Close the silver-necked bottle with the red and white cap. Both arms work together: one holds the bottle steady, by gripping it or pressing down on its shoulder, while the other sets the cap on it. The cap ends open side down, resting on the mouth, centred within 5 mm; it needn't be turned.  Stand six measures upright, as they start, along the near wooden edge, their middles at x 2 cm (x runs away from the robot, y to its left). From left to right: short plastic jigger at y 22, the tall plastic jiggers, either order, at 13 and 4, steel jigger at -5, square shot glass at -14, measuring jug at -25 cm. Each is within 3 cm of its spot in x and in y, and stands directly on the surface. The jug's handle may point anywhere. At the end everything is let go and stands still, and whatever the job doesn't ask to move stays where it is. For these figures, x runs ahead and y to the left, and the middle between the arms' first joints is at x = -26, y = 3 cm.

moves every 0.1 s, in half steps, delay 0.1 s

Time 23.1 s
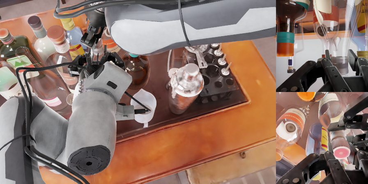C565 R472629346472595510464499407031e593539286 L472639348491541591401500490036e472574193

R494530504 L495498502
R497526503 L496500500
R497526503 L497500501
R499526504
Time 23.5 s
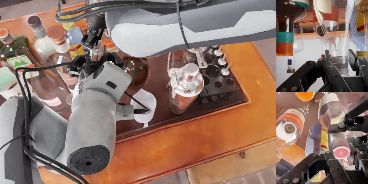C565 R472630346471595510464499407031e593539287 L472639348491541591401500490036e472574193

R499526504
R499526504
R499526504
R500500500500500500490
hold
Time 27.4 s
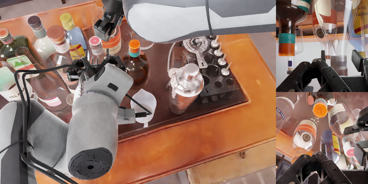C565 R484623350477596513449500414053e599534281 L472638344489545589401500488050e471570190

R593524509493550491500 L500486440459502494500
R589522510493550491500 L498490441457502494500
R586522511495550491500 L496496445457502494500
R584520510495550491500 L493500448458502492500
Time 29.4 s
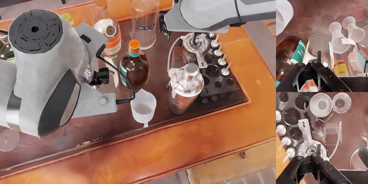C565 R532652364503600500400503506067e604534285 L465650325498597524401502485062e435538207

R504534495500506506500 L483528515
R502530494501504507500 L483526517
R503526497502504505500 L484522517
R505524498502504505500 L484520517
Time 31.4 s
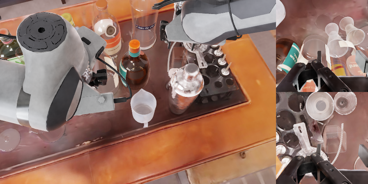C565 R533661364500600501400500509067e603536288 L462656327496597522401499485062e439541210

hold
hold
hold
hold
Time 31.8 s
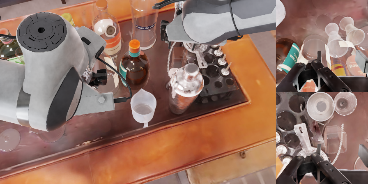C565 R533661363500600500400500509067e603536287 L462656327496597522401499485062e439541210

hold
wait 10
R504516501498486499500 L497520503
R507532503498472499500 L494540509
R509546504500470500500 L495552513
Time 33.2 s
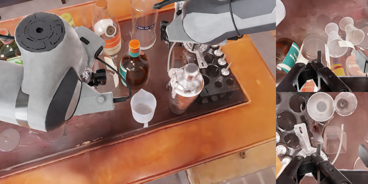C565 R533661363500600500400500506067e603536288 L462656327496597522401500484062e439541210

R509556506500474500500 L494560519
R507552509502484501500 L496556522
R506546513502490501500 L497550523
R503530514504494500500 L500534522
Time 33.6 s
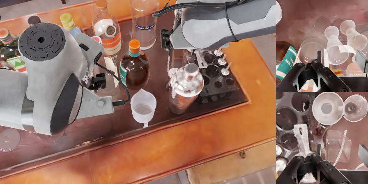C565 R533667362500600498400500495067e602537290 L461662327497598522402501483062e440543212

R503518514504496500500 L503522520
R503510514506496500500 L505514519
R502506516506496500500 L505510519
R503506514506496500460 L504510517499504502460
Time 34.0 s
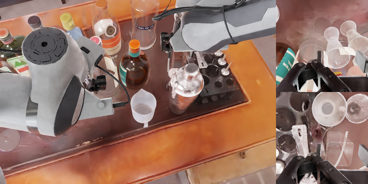C565 R533670362500600498400500494067e602539292 L461665328497598522401500483062e442545213

R504506512504496500460 L501510513499502502460
R504506510503498499460 L500506506499502502460
R503506508503500499460 L500502500498500499460
R501504503502500501460 L500504496498500499460
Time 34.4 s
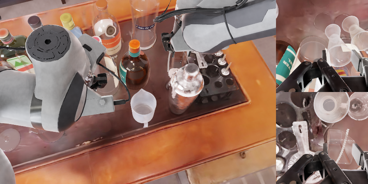C565 R534670363500600500400500493047e602539292 L461665330496597523401500485047e443547215

R500504500500500500460 L499504493498500499460
R499504497500502500460 L499502493497500501460
R499504497 L499502493
R499504497 L499502493
R499504497 L499502493
R499504497 L499502493
R488482493 L499502493
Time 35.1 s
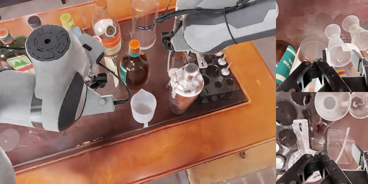C565 R534670364500600500400500492047e602539292 L461665331496597523401500485047e443547215

R474460490 L499502493
R465432495 L499502493
R462404504 L499502493
R466388510 L499502493
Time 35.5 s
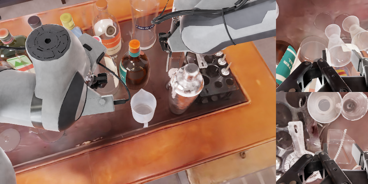C565 R531668363500600500400500493047e602538291 L461665330496597522401500485047e443547215

R479374504 L499502493
R487368495 L498502495
R493368484 L498502495
R513378467 L501492492
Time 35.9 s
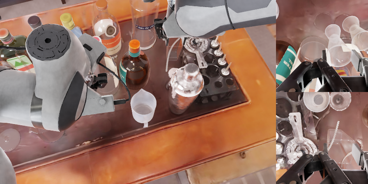C565 R528655366500600502400500493047e603536288 L461665330496597522401500485047e443547215

R533388451 L504480491
R551398438 L508468490
R568414426496496500490 L513456484
R581428421 L518446481
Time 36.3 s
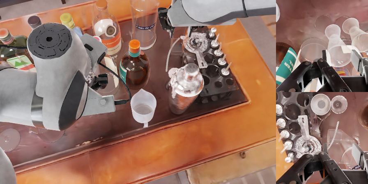C565 R531643362501600502400501495047e606531280 L462665329496598521401499485047e443546214

R587436416 L520438478
R568448432 L513444484
R569452431 L512446475
R569454429 L513450467
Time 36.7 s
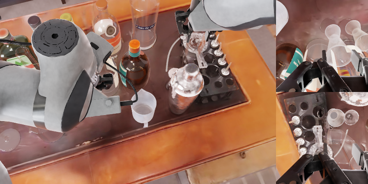C565 R541638354502600501400502494047e611527268 L466661327496598520401499486047e443545211

R578456424497496503490 L515450457
R562458437498496506490 L511456461
R562458430498496506490 L514464454
R563460424498496506490 L515472446
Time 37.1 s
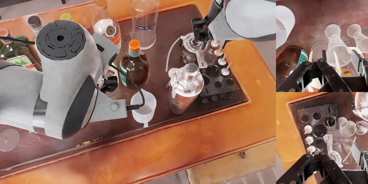C565 R550636347503600501400503494047e615524258 L469657323496598521401499486047e442542207

R568462415498496506490 L521476437
R552464428498498506490 L516478450
R541470419500498506490 L511480446
R531478407500496506490 L503480443505498498490
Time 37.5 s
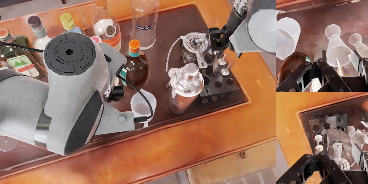C565 R559635339503600500400503495047e619524247 L473656315495598520401498486047e442540202

R527486395498496506490 L500480435506498496490
R507496391500496506490 L500480429507498494490
R487504392500496506490 L499482426507498494490
R471512396501496507490 L496484425507498494490
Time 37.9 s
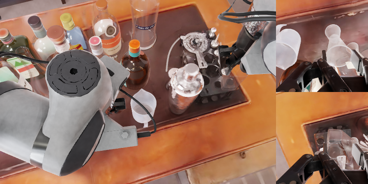C565 R562637327504600500400504494047e623524237 L474656307493598519401496485047e439537197

R453520408501498507490 L493486426507500492490
R440524418501500509490 L491490425506500491490
R432526428501500509490 L490492423504500491490
R447514449501502509490 L495494442504500489490
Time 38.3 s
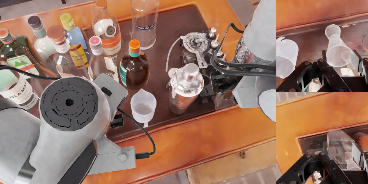C565 R557643315504600500400504492047e624525232 L472655297492598520401495485047e434533192

R441518453499502508490 L495496442503500488490
R435524452497502507490 L494500439503500488490
R425532446497502507490 L494500439504500489490
R438522456497502507490 L503506443501500486490
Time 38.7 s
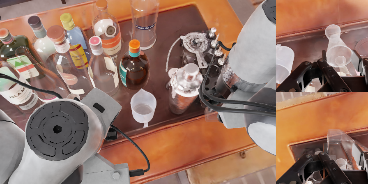C565 R550648308503600502400503492047e623525233 L469653290490597522401494484047e426529189

R454510469496502505490 L512512455500502485490
R452512470496502505490 L509522456499502487490
R439520463498502506490 L504526457502500490490
R424532452498500506490 L501528453503500493490
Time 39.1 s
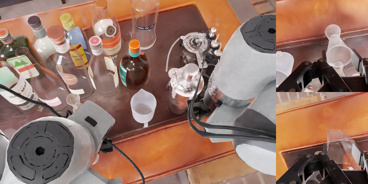C565 R545653304503600502400503493047e620525237 L468654283493598520401496484047e418526187

R435524459496500505490 L503520467505500493490
R439526463496500505490 L499520476507502494490
R446526474 L498518484509502495490
R449526477 L497520486507502494490
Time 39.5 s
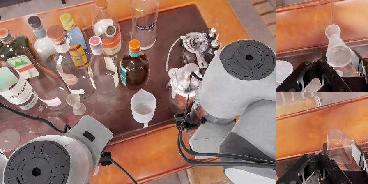C565 R538659297502600501400502493047e616524242 L467658277494598519401497484047e419526185

R454524481 L499518487506502496490
R460516486 L501514492506500496490
R470512494 L506514496507500494490
R476508501 L509516499507500494490
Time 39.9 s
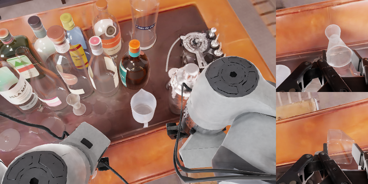C565 R534665294501600501400501492047e612524247 L466660274494598519401497484047e419526184

R481506505 L508518501507500494490
R483506506 L505518504507500494490
R484506507 L507518505507500494490
R484506507 L509518504505500493490
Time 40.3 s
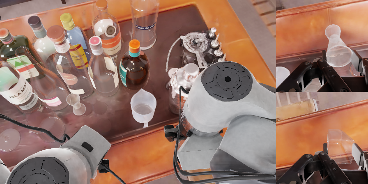C565 R533668293501600500400501492047e610525251 L465662274493598520401496484047e420526185

R484504507 L512516503503500493490
R486498507 L514510503504500491490
R486494507 L516506504504500491490
R488492504 L516502502504500491490
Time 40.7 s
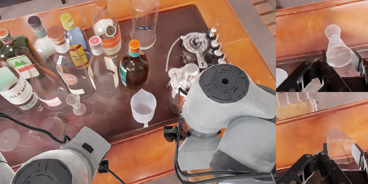C565 R533670294501600500400501493047e609525253 L465664274492598520401495484047e420527187

R488492504 L517502500504502491490
R488492504 L516500502504502491490
R490492504 L513502499503500493490
R490492504 L508504497500500494490
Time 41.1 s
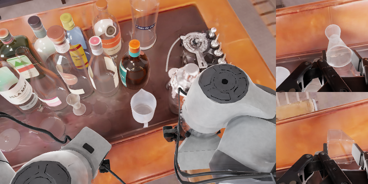C565 R533670294500600500400500493047e608525254 L466664275494597522401498485047e420527188

R492492503
R497494503
R499496502
hold
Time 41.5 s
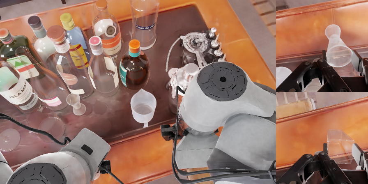C565 R531669294500600500400500493047e608525254 L467664274497598522401500484047e418526189

R503498499
R504498500
R504498500
hold
hold
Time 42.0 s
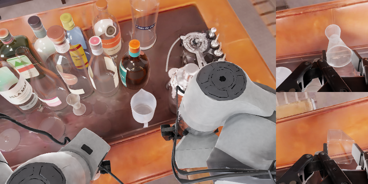C565 R531669294500600500400500493047e608525254 L467664274497598521401500484047e418526189

hold
hold
hold
hold
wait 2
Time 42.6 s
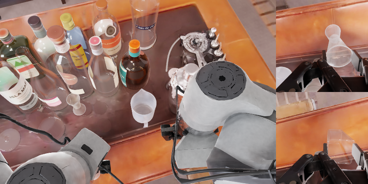C565 R531669294500600500400500493047e608525254 L467664274497598522401500484047e418526189

hold
hold
hold
hold
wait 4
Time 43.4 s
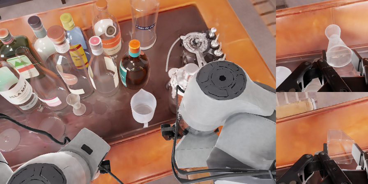C565 R531669294500600500400500493047e608525254 L467664274496597522401500484047e418526189

R501510498 L500506500
R501518498 L500514500
R501518498 L499514502
R499516497 L498508506
R497514497497502501521 L496504505501498498523
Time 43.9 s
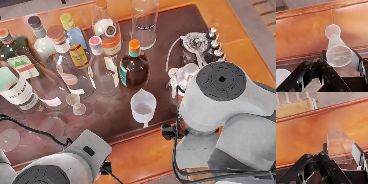C565 R532669295501600501400501492047e608525254 L467666274496598522401499485047e419527189

R494514498497502501521 L496504500500498500523
R494514498499502502521 L496504500500498500523
R495514496499500502514 L496504500500498500516
R495512496499500502505 L497504501501498498506
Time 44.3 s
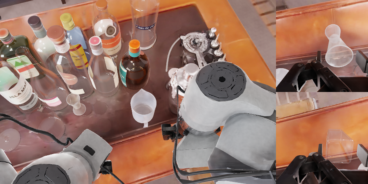C565 R532669295501600501400501493065e608525254 L467666274496597522401499485067e420527190

R494510498
R496508499
R497504501
hold
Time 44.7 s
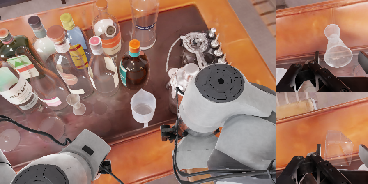C565 R532671294500600500400501493068e607525256 L467666275496597522401500484070e420527189

hold
hold
hold
R501472498
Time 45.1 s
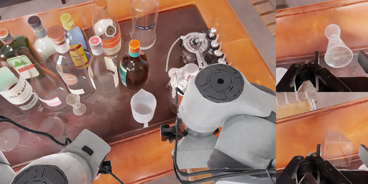C565 R531671294500600500400500493068e607525256 L467666275497597522401500484070e420527189

R501446496
R502418505498504499500
R504398510496506499500
R504388517496506499500
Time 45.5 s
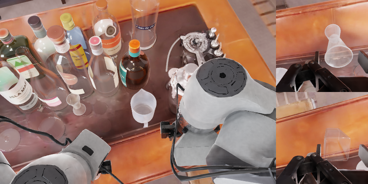C565 R531667296500600500400500495068e609525252 L467666275497597522401500484070e420527189

R504388523494510500500
R503390525491516501500
R500394526487520501500
R499424514488514502500
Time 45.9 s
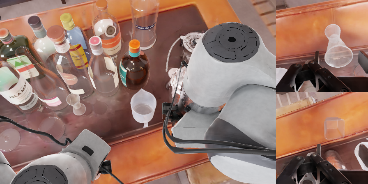C565 R531652301501600500400501503068e614524244 L467666275497597522401500484070e420527189

R498426516486516503500 L498488506
R497424518483522504500 L498478510
R497414525483528504500 L499470514
R495406535483532504500 L499466523499498502500
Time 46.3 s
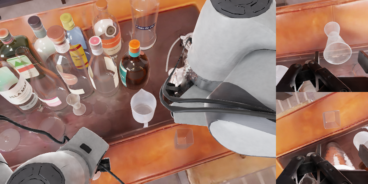C565 R532642306500600496401501513068e616524242 L466665276497597523401501483070e420527189

R494404536483532506500 L496464531497496503500
R494410532483530506500 L495466535497494503500
R495416539480532507500 L490466548497488503500
R497422544480534507500 L486470557498484506500
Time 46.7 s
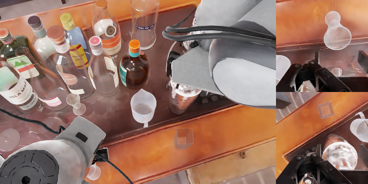C565 R532630315498600492404500529068e617524243 L465660281497597525402502481070e418527189

R496436542480532507500 L485474554498484506500
R501458552479532509500 L481476564499478504500
R503480562479532509500 L479478569500474504500
R503494557479530509500 L479484563500474506500
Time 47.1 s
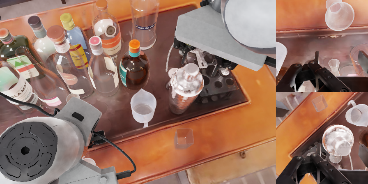C565 R534622324494599489410499545068e617524246 L463657290496597525404503473070e420527192

R504516553479528509495 L479490563501476509491
R506534550480528512495 L479496563500478511491
R508548551480528512495 L480498567500478511494
R499536536485522511500 L484498550501484509500
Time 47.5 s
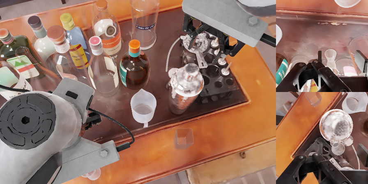C565 R539625334489598484418500558063e615524253 L460656299493596526408503461061e426530193

R497544535487520510500 L484498550501484509500
R497550535489520511500 L486500551499486508500
R499560540491520512500 L485500559498484506500
R498550532491516512500 L487498549498488506500
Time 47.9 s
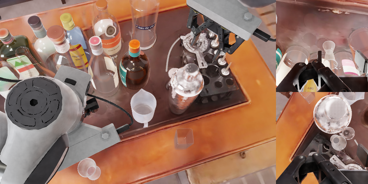C565 R541633341485597482425501566063e614525260 L457657306489596527411503454061e434533195

R498560527492512510500 L487500549498488506496
R496562522494508509500 L490502546496490505500
R495562517494504509500 L494504543496492505500
R494558515495502507500 L493504540496492505500
